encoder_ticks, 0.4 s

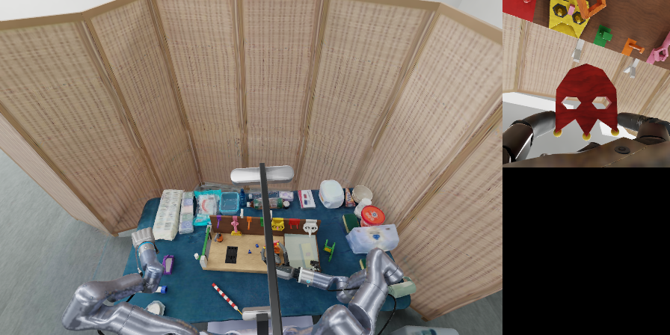R joints 43 -76 -1 -100 -116 63 228, 352 -68 263, 99 13 8, -10 94 -34, 63, tips -15 88 131, -23 143 135, -28 81 85, -45 82 78, -63 85 73. L joints -32 -32 -32 -123 -14 58 61, 398 450 256, 15 -13 -98, 87 48 7, 71, tips -1 80 135, 12 144 149, 16 84 79, 34 90 74, 51 88 66. Camera -105 22 1252, 69 -2 -73, -5 -100 -2
2541,1182,2040,912,727,2765,4647,63,-15,88,131,-23,143,135,-28,81,85,-45,82,78,-63,85,73,1684,1681,1681,649,1890,2704,2745,71,-1,80,135,12,144,149,16,84,79,34,90,74,51,88,66

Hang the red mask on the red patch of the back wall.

2538,1207,2026,954,734,2834,4784,17,-15,87,132,-23,143,135,-28,82,85,-45,82,78,-63,85,73,1794,1612,1714,638,2155,2772,2702,77,-1,81,134,12,143,149,16,84,79,34,90,74,51,88,66
